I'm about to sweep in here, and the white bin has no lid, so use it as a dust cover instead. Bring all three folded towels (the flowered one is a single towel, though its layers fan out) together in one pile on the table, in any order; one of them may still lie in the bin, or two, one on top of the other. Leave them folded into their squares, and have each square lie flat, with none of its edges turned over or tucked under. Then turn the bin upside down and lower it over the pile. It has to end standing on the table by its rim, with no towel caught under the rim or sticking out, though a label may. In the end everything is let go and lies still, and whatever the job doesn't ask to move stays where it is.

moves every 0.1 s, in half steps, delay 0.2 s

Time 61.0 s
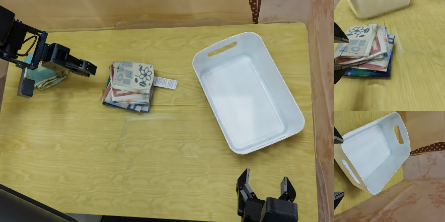C574 R529671254518558580597501477072e521608131 L417693328567573486428568515034e352610281

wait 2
L498500509500488500511
L495502518500474500511
L486508529500454500507
L482512537500436500500
L474516533501430502500
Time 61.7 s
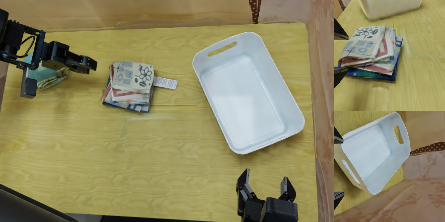C574 R529671254518558580597501477072e521608131 L417692334569572500428569501044e348610276

L475518526499432502500
L475516520496434501500
L474514516498432499500
L470514505496432499500
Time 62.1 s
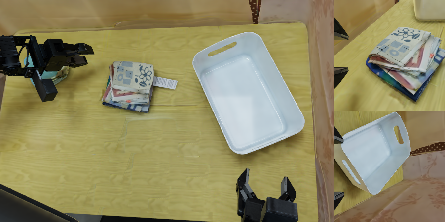C574 R529671254518558580597501477072e521608131 L412694343559573536436569465044e342611263

L465512496491432498500
L459508489489432499500
L456508484489432499500
L448508474487432498500
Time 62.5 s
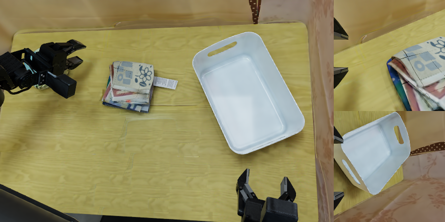C574 R529671254518558580597501477072e521608131 L403696345533575557462566435044e342618250

L444508467485432498500
L436506461483432499500
L437506458482432497500
L436504461482432497500
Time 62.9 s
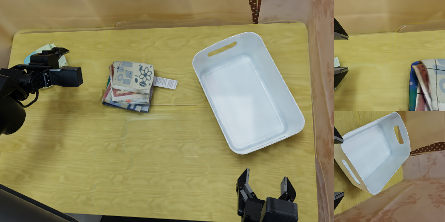C574 R529671254518558580597501477072e521608131 L391698340506581558495558419044e348626241

L438504462484432496500
L456502473489450497500
L474504483491466498500
L488502493496484501500
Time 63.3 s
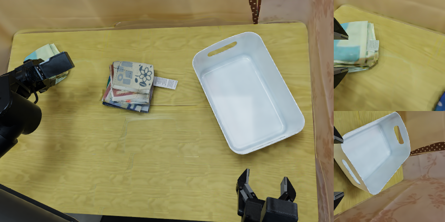C574 R529671254518558580597501477072e521608131 L377699331482588544536548420044e357633238

hold
hold
hold
hold
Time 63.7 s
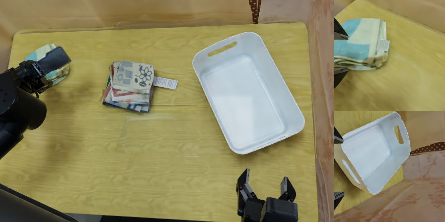C574 R529671254518558580597501477072e521608131 L374699330477589539544545423044e359635240

L500510500
L499518502
L496536507
L493548511
L494554508
L494554508
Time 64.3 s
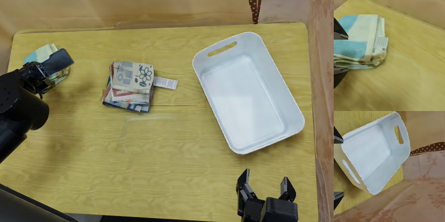C574 R529671254518558580597501477072e521608131 L374705331477589540544546423044e361636239

L497538505
L497524503
L499510502
hold
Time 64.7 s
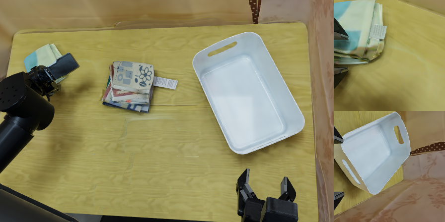C574 R529671254518558580597501477072e521608131 L373715332477589539544546423044e366639239

hold
hold
L501500502499500498460
L501500502499500498460
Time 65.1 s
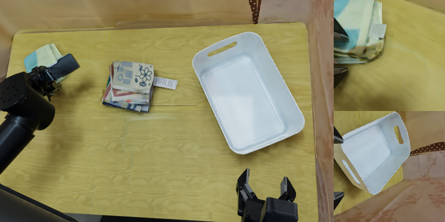C574 R529671254518558580597501477072e521608131 L373715332477589539544546423044e366639239

L500500500500500500468
L501504496500500500487
L501504496500500500490
L501504496498500501490
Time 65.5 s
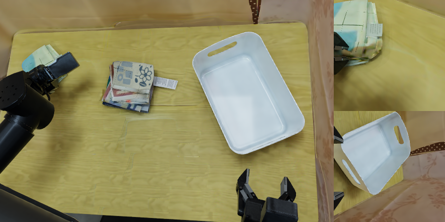C574 R529671254518558580597501477072e521608131 L373714333477589540544546423010e366639239

L499502498498500501490
L499502498
hold
hold
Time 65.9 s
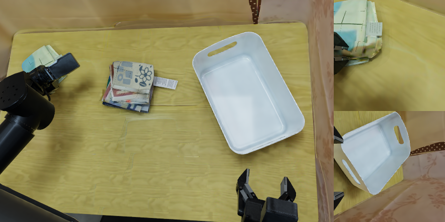C574 R529671254518558580597501477072e521608131 L373715332477589540544546423010e366639239

hold
L499492498507500504490
L501484498515500508490
L503466497527500515491
L504452499540500521491
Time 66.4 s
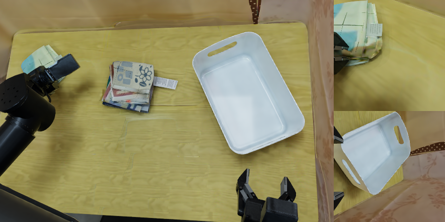C574 R529671254518558580597501477072e521608131 L373714332475587542543549425010e367639237

L507450496542502523491
L505452496545500524491
L501450504550500527491
L497452505550500527491e524504470
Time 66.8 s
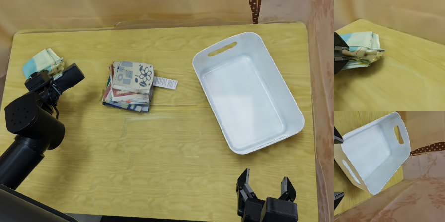C574 R529671254518558580597501477072e521608131 L373704332462566565533575443010e372641228

L490446507550500529491e514502485
L493438511552500533491
L500428513551502531491
L501414516550502529491e504504513
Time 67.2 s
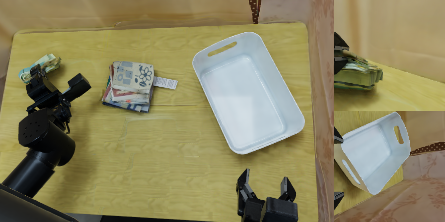C574 R529671254518558580597501477072e521608131 L372693334452527584513596477010e377642221

L534420521533512519491e477498521
L573434526514524511491
L599440524506530505491
L604446521499532502491
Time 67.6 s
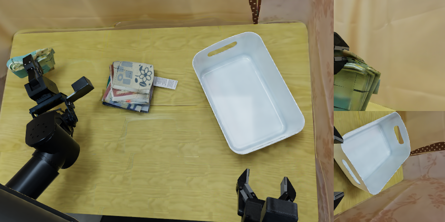C574 R529671254518558580597501477072e521608131 L376678336456495590496600503010e377642222

L609450522499534502491e460490535
L609450522501534502491e465492542
L612458525502532499491
L611468523504532499491
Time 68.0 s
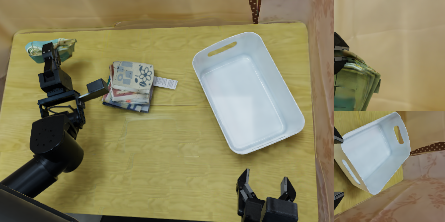C574 R529671254518558580597501477072e521608131 L397670340477496597494600502010e372641227

L614480526505532496491
L614490526507530496491
L610496525507526496491
L606498525507526494491
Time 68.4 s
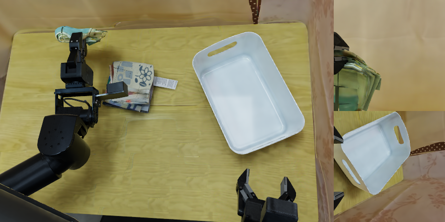C574 R529671254518558580597501477072e521608131 L420667344500496600496600504010e371641234

L590498521507522494491
L576498517505518496491
L548514498503512497491
L521526485504506499491
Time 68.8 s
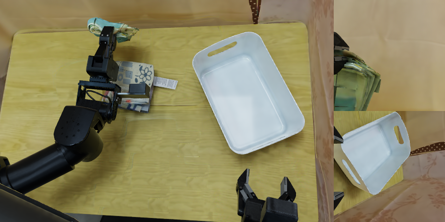C574 R529671254518558580597501477072e521608131 L441669348518493598501600507010e377643240

L500532458494502502491
L492528438486502502491
L487520422476502505491
L482518420469502507491
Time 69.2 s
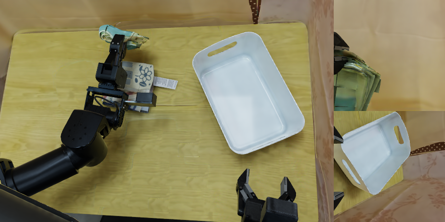C574 R529671254518558580597501477072e521608131 L443675340520498598501600502010e376643237

L487522421464502507491
L488532424461500508491
L491540434456500507491
L491548442454502508491
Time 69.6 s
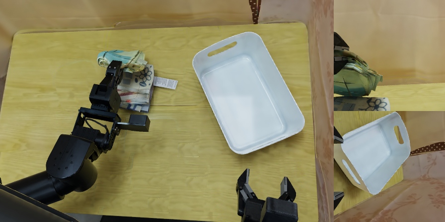C574 R529671254518558580597501477072e521608131 L439682326520522595495597478010e369640231

L491548455459502508491
L493548462459500508491
L496544472464500507491
L499536484471502507491
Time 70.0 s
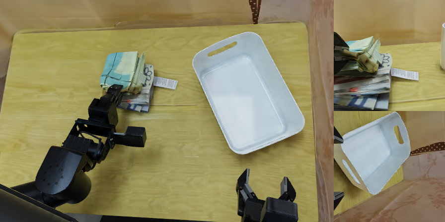C574 R529671254518558580597501477072e521608131 L437695313517556581489583445010e365638230

L499526490478502504491
L499514496488500502491
L499508498
hold
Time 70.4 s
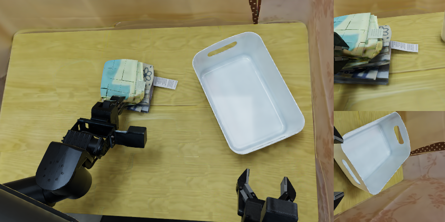C574 R529671254518558580597501477072e521608131 L436702309515572568485570430010e365638233

hold
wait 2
L501496502500500500526
L500492500500500500526
L499478498502500499520
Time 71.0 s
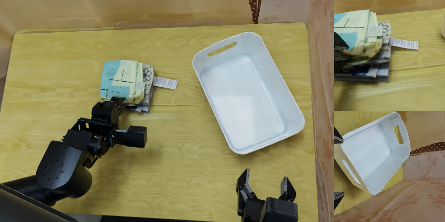C574 R529671254518558580597501477072e521608131 L436703308515573566485568428014e365638233

L501468496502500499505
L500446485
L497424478
L499436482
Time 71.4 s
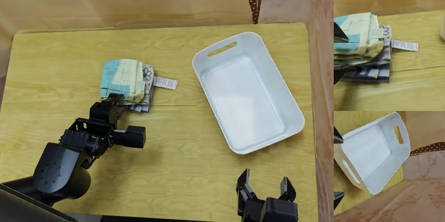C574 R529671254518558580597501477072e521608131 L436699307514574566485568428034e364638233

L500458487
L501476496
L502490499
L500494500
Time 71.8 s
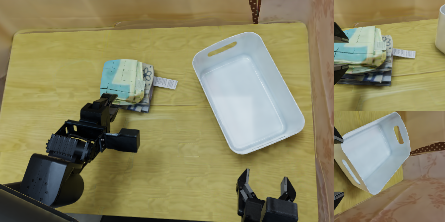C574 R529671254518558580597501477072e521608131 L435689304514574566485568428034e361636234

L501494502
L501494502
L501494502
L501496502
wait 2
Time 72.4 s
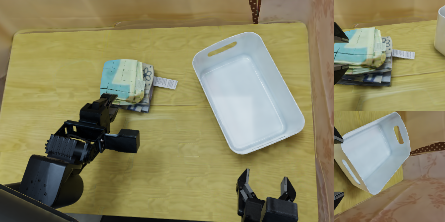C574 R529671254518558580597501477072e521608131 L435688304514573566485568428034e361636234

hold
L504498501504510505505
L511496501507520510505
L521496502514540519500
L530496501520554525500
L530494501521558529500
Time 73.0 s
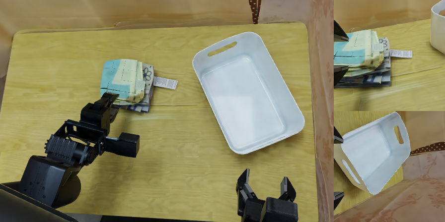C574 R529671254518558580597501477072e521608131 L437687303518571568474570434038e358634236

L532494501521558529500
L533494505523558529500
L531494505523558529500
L531492505521558529500
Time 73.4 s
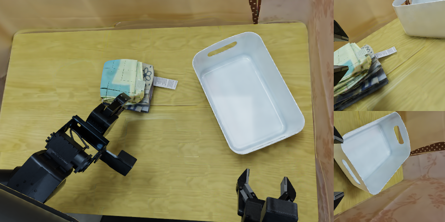C574 R529671254518558580597501477072e521608131 L444686303534566567437569464039e351628247

L531490505521558527500
L534488509523558527500
L534488509523560527500
L536488508523560527500
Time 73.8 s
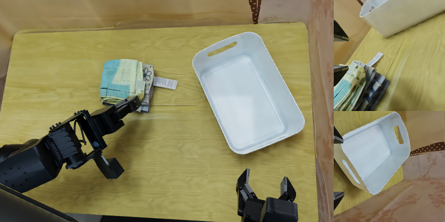C574 R529671254518558580597501477072e521608131 L451685302548565559417556506039e347621258

L534488510525558526500e507480544
L539488511524558524500e515486542
L539486513522558525500
L541486517522558525500
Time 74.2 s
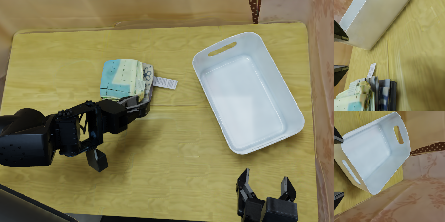C574 R529671254518558580597501477072e521608131 L459685301559568542423532556039e348615270

L544488514523558522500
L546490513523558522500
L547492511522558525500
L550490512521560523500
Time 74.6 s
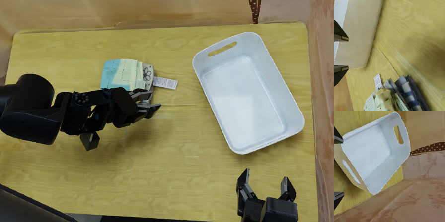C574 R529671254518558580597501477072e521608131 L466684301562574528448512584039e354614279

L551490510520560523500
L551492510520558523500
L554492507520560523500
L550494508520562523500
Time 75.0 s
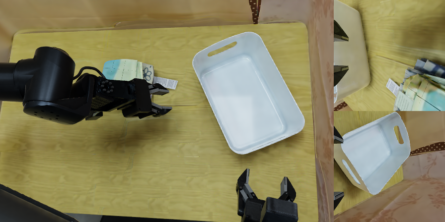C574 R529671254518558580597501477072e521608131 L475684301556582511489493599039e368612291

L550494508520562523500
L548498508522560525500
L548498508522560525500
L548498508520562525500
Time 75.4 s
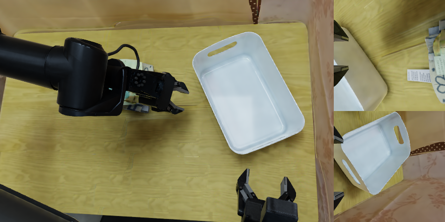C574 R529671254518558580597501477072e521608131 L485684301544590499536483592039e386605302

L547500511520562525500
L546500513522560525500
L545500511522560525500
L534498510516544518500
